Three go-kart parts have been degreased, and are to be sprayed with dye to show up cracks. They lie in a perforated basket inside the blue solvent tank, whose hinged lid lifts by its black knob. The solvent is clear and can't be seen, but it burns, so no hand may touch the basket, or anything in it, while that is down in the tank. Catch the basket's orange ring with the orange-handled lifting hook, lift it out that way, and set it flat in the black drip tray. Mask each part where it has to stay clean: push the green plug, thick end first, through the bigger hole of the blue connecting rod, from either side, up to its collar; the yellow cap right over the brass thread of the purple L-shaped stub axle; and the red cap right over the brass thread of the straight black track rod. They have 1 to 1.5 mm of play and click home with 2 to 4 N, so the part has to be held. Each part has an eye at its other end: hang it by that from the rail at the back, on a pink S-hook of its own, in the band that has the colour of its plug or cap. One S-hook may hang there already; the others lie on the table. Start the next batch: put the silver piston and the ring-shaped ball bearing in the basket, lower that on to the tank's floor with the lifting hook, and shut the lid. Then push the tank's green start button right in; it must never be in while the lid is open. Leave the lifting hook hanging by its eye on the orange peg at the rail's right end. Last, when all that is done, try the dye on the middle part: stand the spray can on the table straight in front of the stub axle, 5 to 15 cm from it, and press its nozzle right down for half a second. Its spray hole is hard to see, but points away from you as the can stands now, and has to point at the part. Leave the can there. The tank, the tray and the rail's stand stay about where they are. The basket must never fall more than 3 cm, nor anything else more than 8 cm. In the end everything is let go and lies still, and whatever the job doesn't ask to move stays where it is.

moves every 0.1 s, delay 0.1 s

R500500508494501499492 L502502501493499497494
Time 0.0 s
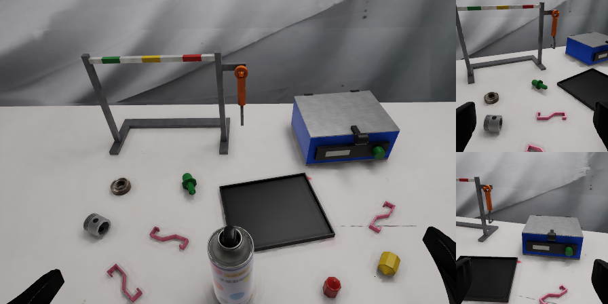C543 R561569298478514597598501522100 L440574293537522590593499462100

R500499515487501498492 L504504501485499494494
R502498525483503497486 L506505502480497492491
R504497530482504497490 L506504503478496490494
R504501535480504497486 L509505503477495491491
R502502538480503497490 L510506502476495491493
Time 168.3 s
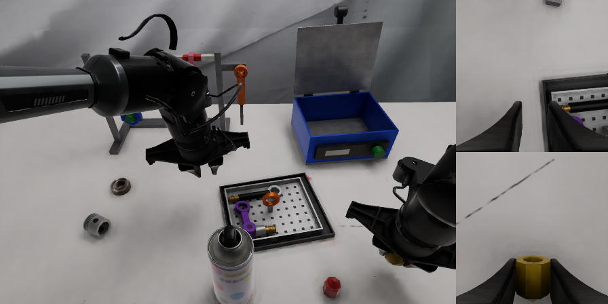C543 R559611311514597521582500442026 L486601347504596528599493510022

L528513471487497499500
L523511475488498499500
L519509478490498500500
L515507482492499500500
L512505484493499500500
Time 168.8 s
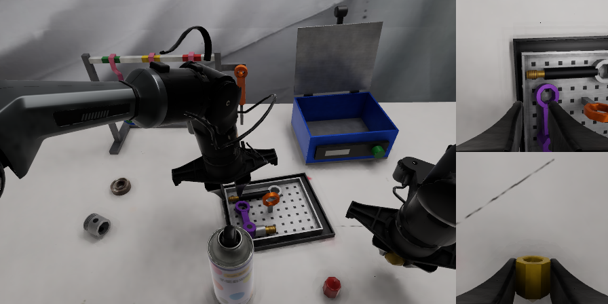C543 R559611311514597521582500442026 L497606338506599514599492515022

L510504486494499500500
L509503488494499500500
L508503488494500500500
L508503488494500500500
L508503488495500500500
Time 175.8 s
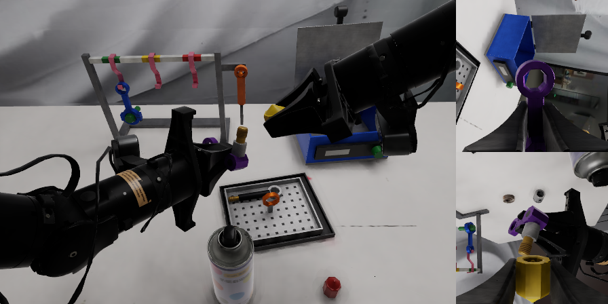C543 R510556326418555515473485405025 L496573331566527570508405529013

R478477510491510522490 L496481494504500490490
R483484507492507518490 L499486497503501494490
R485488506493506516490 L499489498503500496490
R486490506494505515490 L499490499503500496490
R487492505495505514490 L499489499503500496490
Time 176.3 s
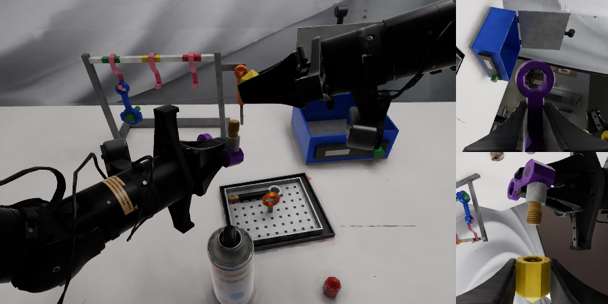C543 R502547329408533521469469410025 L495570329568519571500404526013

R490495505496504510490 L499491499503500497490
R494501503497503506490 L499494499
R496506501497502504490 L499498500
R497510500497501502490
R498510499498501502490
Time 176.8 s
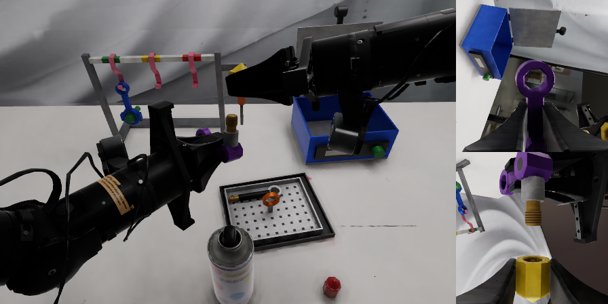C543 R499546329406526522469465412025 L495567329569516571498403524013

R498510499
R498508500498502502490
R498505501498502502490
R499502502498501502490
R500501502
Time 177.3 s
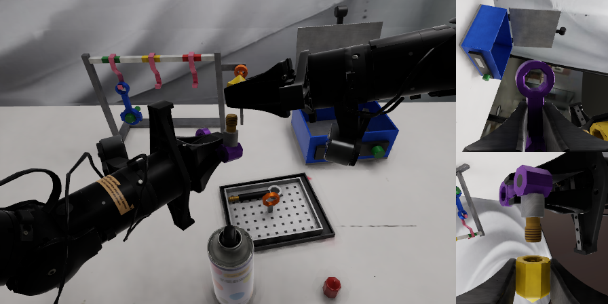C543 R499549328406526522469465412025 L495567329569516571497403524013

R500501502
R499501502
hold
hold
hold
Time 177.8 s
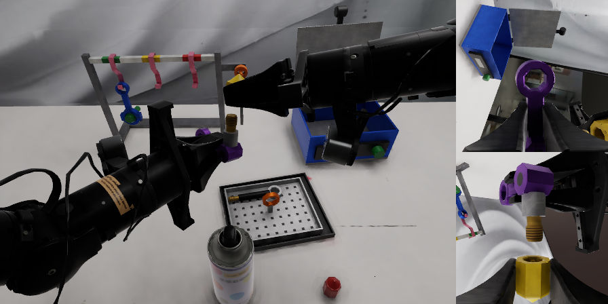C543 R499549329406525523469463412025 L495567329569516571497403524013

hold
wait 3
R499501499501500500490
R498503498
R497504498503501500490
R496503499503501500490
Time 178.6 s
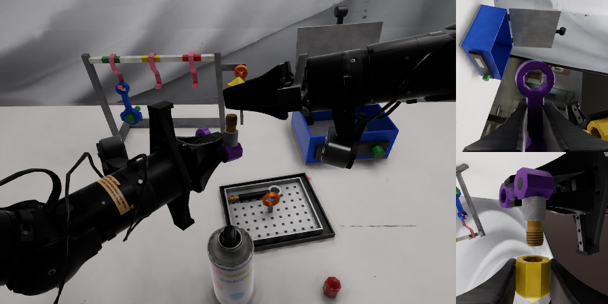C543 R498550328406525522469463412025 L495567329569516571497403524013

R498501500503501500490
R499499501
R500499502
R500499502
R500499502
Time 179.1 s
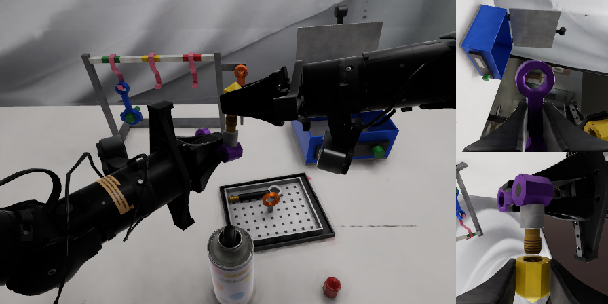C543 R497551328406524523470465411025 L495567329569516571497403524013

hold
hold
hold
hold
hold
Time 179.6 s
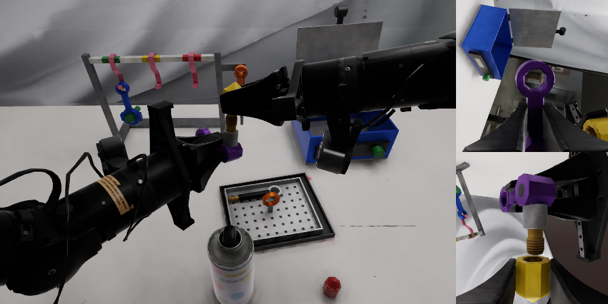C543 R498551328406525524469465412025 L495567329569516571497403524013

hold
hold
hold
R500499499
R499499498502500500490
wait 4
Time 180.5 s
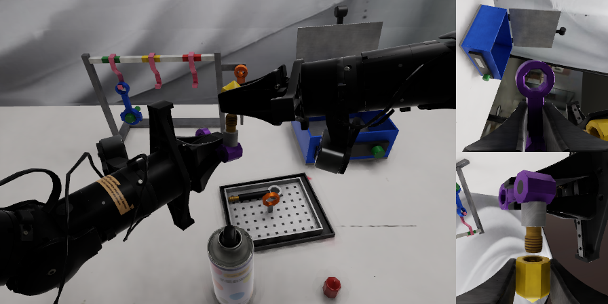C543 R497551328406524524469467411025 L495567329569516571497403524013

hold
hold
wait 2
R499503500
R498506499
R498508498
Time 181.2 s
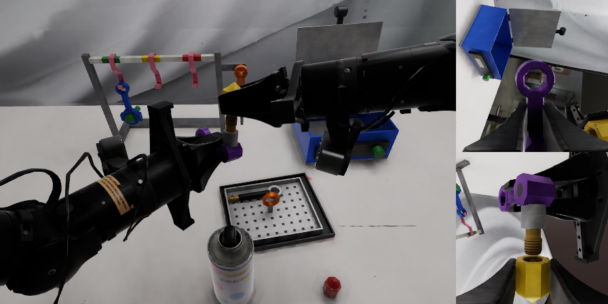C543 R497551327406524524469467411025 L495567329569516571497403524013

R499510498
R499511498
R499511498
R498512497
R498513497
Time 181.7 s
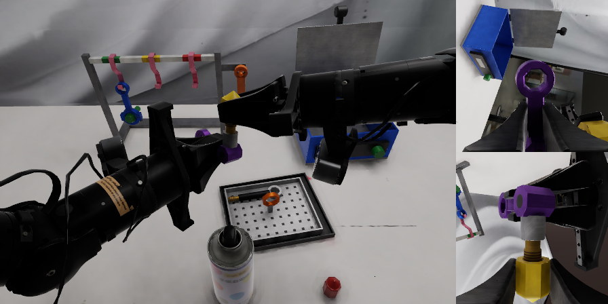C543 R497553327406523525468467411025 L495568328569516571498403524013

R498515496 L501498501
R498516495 L501498501
R498515496 L501497501
R499512496 L501497501
R499509497 L501497501
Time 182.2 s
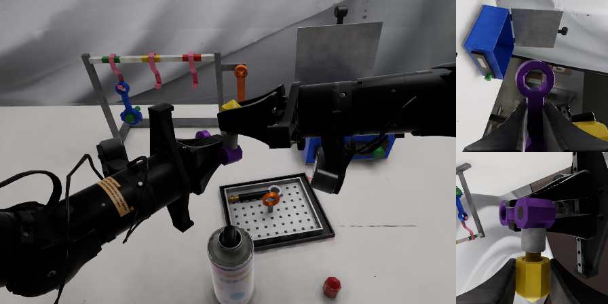C543 R497556326406523526468468411025 L495568328569516571498403524013

R499509498 L500498501
R499508498
R499508498
R499507498
R499504499
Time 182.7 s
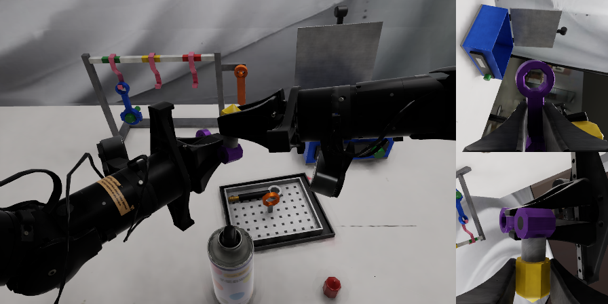C543 R497557326406523525468467411025 L495568329569516571498403524013

R499503499
R499502499
R499502499
L500498500
L500498500
L501498500
L501498500
R501497501 L501497500
R502494502 L501497500
R502495502 L501498500
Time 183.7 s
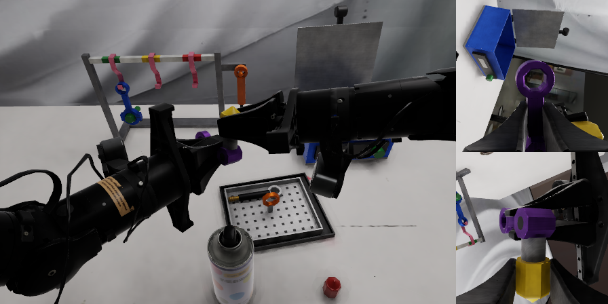C543 R496558326406524524469467411025 L495568328568517571498403525013

R502495502 L500498500
R502496502501502501518
R502497502501502501518
R502497502501502500511
R501495503 L499505499
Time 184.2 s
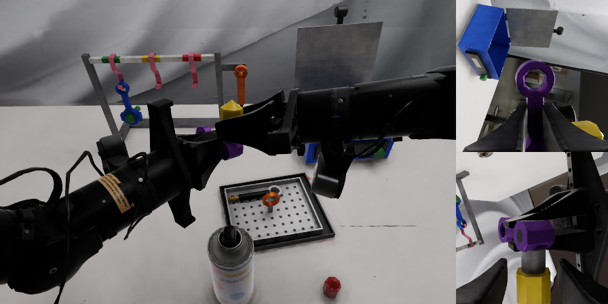C543 R496558325406524524469466411041 L495566329569514571496403523013

R501494504 L499506499
R501495503 L499506499
R501495503 L499505498
R501495502 L499505498
R510493499 L499505499
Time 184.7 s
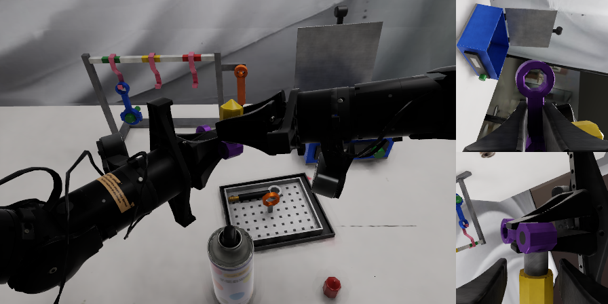C543 R497558326406525525468467411042 L495566329569514571496403523013

R519491496 L499505499
R528503490501497496500 L499503499
R532518483501494491500 L500502499
R530532480501491487500 L496503505502500506490
R526539479501490484500 L493504511506500511490
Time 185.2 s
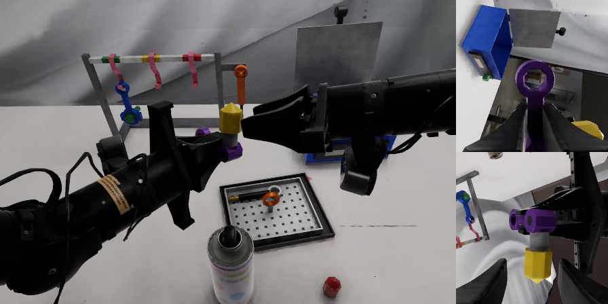C543 R507559323407529523468472410042 L495568329568516571498403524013

R520535482501491486500 L492504512507500512490
R519535482502491486500 L493502514509500514490
R521537482502491485500 L493502517511500515490
R519534483502492486500 L493503516510500514490
R520535482502491486500 L492505517510500515490
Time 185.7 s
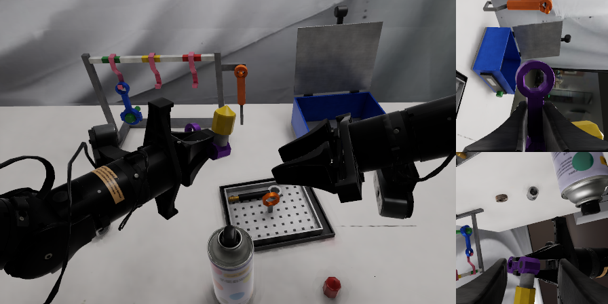C543 R515573318413547515473481406042 L490569334564521574516402514013

R522537482502491485500 L492506518510499517490
R521534484502492486500 L493506516509499515490
R522536484502492485500 L492506517510499516490
R523539484503491484500 L491506519510499516490
R522536486502492485500 L491505518509499514490
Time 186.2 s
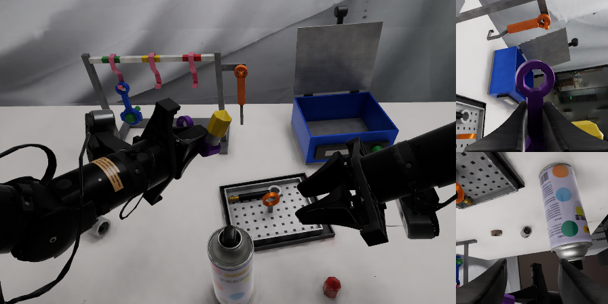C543 R521584312421560509480488403042 L486571339559524577534406503013

R523537485502492485500 L491505519509499515490
R524540484502492484500 L490505519510499516490
R522537485502492485500 L491505517509499515490
R523538484502492485500 L490505518509499515490
R524540483501491484500 L490505520509498515490
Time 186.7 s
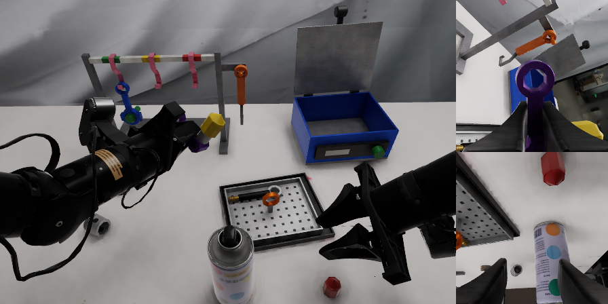C543 R530597307434575505489497401042 L482574346553527580554416492013

R521537484501492485500 L491505518509498514490
R520534485501493486500 L489505520510498516490
R518531486501493487500 L487506522511498518490
R513523489500494491500 L486505525513498520490
R509515492499496495500 L485505526514498521490
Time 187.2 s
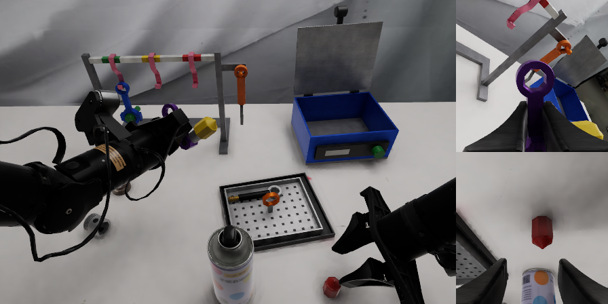C543 R537607303447584503496501400042 L477577352546528584571431485013

R505509494498497497500 L485504527515498521490
R504508494498498498500 L485503527515498521490
R503507495498498498500 L485502527516498521490
R503507495 L485502526516498521490
R503506496 L485501526516498521490
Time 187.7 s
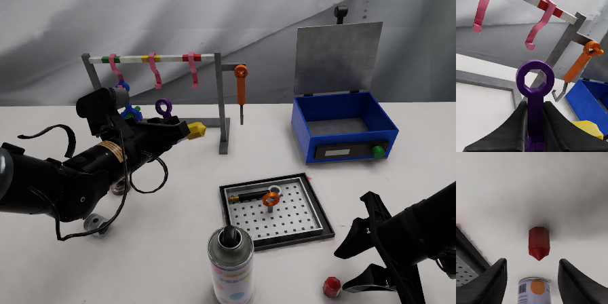C543 R538609303448586502498501400042 L471580361536527589588460476013

R502503497 L484501526515498521490
R501502498 L484501526515498521490
L484501526516498521490
L485502526516498521490
L485502526516498521490
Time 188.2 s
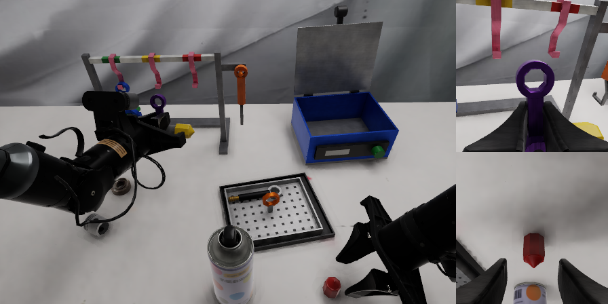C543 R538610302449586501500500400042 L464583370528520594596493472013

L485501526516498521490
L484500525515498520490
L489498518511498514490
L492498516509499510490
L495498516508500508490
